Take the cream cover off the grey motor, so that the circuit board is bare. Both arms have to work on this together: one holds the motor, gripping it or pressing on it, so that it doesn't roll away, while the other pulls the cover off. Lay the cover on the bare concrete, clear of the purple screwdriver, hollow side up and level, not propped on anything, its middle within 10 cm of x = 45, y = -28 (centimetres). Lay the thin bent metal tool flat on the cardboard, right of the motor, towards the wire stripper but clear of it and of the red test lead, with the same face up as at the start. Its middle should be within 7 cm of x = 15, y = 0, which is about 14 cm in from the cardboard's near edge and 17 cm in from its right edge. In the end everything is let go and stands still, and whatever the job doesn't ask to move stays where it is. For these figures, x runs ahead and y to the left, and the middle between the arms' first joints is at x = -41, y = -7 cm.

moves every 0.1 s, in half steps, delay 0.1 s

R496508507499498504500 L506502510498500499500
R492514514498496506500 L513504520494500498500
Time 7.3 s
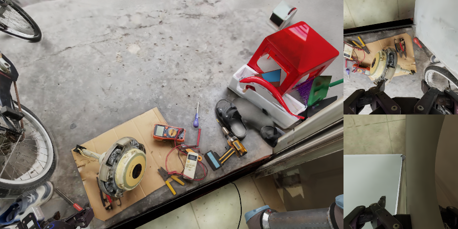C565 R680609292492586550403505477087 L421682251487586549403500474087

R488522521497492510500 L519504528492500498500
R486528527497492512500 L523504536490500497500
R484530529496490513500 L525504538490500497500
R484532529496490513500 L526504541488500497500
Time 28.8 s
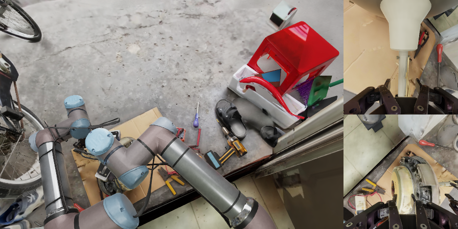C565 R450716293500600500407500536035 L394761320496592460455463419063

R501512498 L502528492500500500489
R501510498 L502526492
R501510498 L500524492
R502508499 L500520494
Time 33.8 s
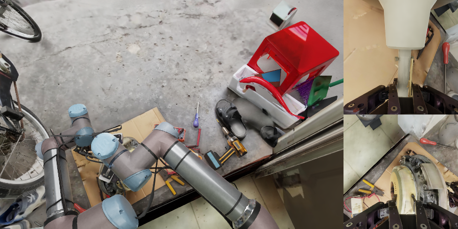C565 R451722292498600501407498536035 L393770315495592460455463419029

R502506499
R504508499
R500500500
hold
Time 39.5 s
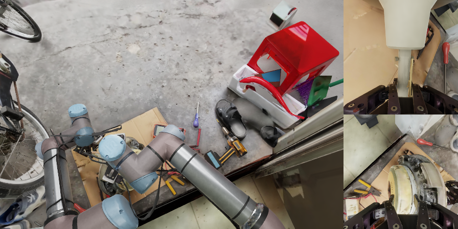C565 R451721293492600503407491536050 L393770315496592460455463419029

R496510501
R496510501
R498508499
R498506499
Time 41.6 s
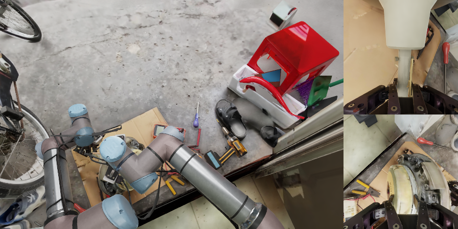C565 R450725293491600503407491536050 L393770315496592460455463419029

R500498500
R500496500
R500494500
R500494500
R500494500
R500494500
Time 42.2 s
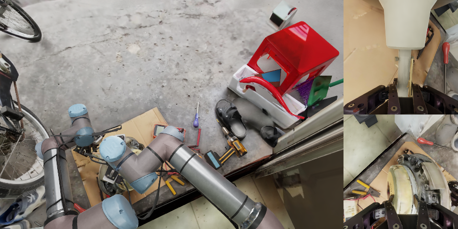C565 R450724293492600503407491536050 L393770315496592460455463419029

R500494500501500502460
R500496500501500502460
R500496500501500502460
hold
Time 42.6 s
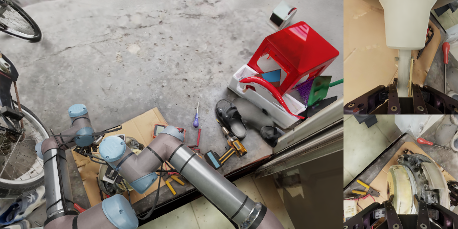C565 R450724293491600503407490536040 L393770315495592460455463419029

R504498499500500500460
R502498501500500500462
R502498501500500500462
R502498501500500500462
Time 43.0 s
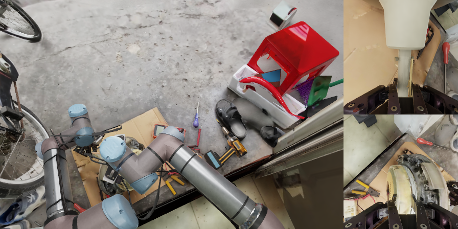C565 R451723293491600504407490536038 L393770315495592460455463419029

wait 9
R509496496
R519492493
R528488489
R532486488
R528488489
R526488489500500500464
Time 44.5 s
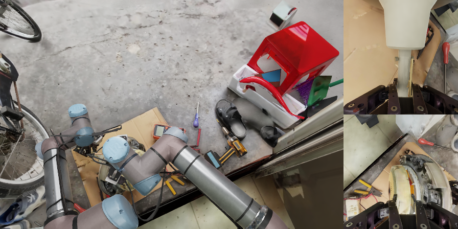C565 R454722292491600504407490536034 L393770315495592460455463419029

R526488491500500500466
R524488490500500500466
R524488490500500500467
R521488491
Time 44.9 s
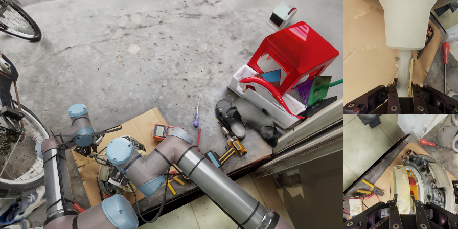C565 R457721290491600504407490536033 L393770315495592460455463419029

R519490493
R530482488
R545472481
R540476484
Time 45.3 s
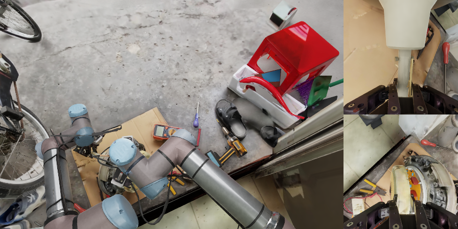C565 R460719289491600504407490536033 L393770315495592460455463419029

R530482488
R519490493
R509496496
R505498497
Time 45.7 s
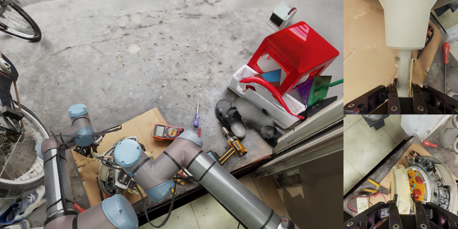C565 R464716288491600504407490536033 L393770315495592460455463419029

hold
hold
R496502501
R496502501
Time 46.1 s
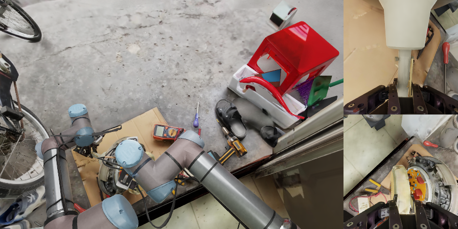C565 R464716288491600503407490536033 L393770315495592460455463419029

R496502501
R496502501
R495502503
R495502503
R495502503
R496502501
R496504501
R496504501
R496504501
R496502501
R496502501
R496502501
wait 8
R510498509500504500490 L502498499500500500528
R518496518501508498490 L502498499500500500528
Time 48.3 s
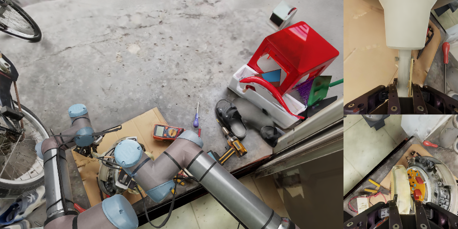C565 R464716288491600504407490536033 L393770315495592460455463419029

R526494526499510498490 L502498499500500500528
R533492532499514498490 L502498499500500500528
R536490533499514498490 L501498498500500500526
R538490536499514498490 L500498500500500500511
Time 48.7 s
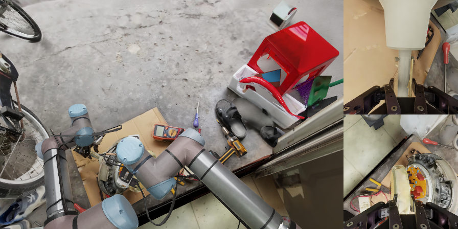C565 R466716291492600503409491540033 L393771315496592460455463419057

R538488536499514498490
R534490533501514498490
R534490533501514498490
R534488533501514498490
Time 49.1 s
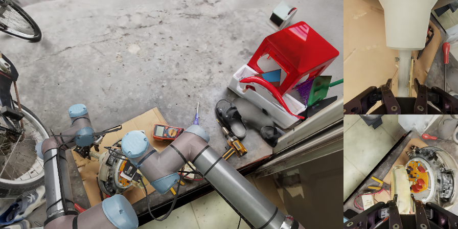C565 R471715295493600504412492546033 L394771315496592460455463419057

R536488535501516498490
R536488535499516498490
R538488536499516498490
R538488536499516498490
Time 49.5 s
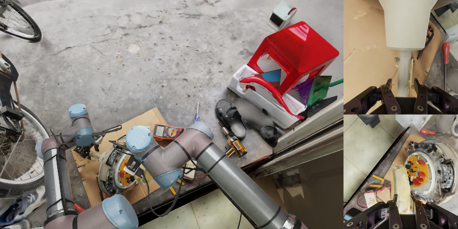C565 R474715299494600504414493551033 L393770315496592460455463419057

R538488536501516498490
R533490532501514498490
R533488532501514498490 L501488504
R533488532501516498490 L500478508
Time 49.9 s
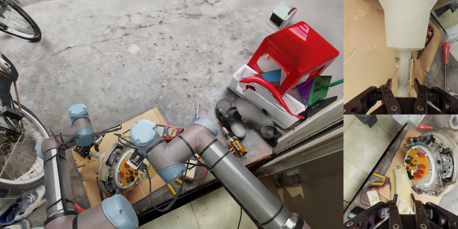C565 R478714303495600504417494556033 L393770315496592460455463419057

R534488533501516498490 L500468515502500501500
R534488534501516498490 L500462516
R534488534501518498490 L501458519
R534486534500518500490 L501456519
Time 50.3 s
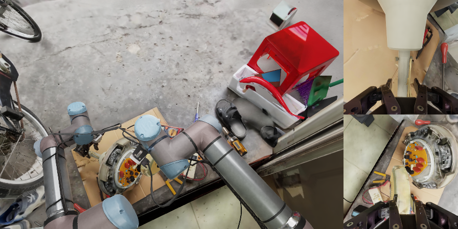C565 R481713307496600504421495561033 L393766317495592461455463419057

R534488534500518500490 L500456521502500501500
R533490532500516500490 L501462519
R531488531500516500490 L501462517502500501500
R529488531500516500490 L503462513504500501500
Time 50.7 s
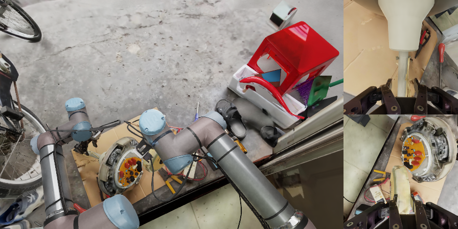C565 R485712311497600504426495567033 L393760320495592462455464418057

R528488533500516500490 L503462511
R528488533502516501490 L503458511
R528490533502516501490 L503452511503500503500
R528492535502516501490 L503452511503502503500
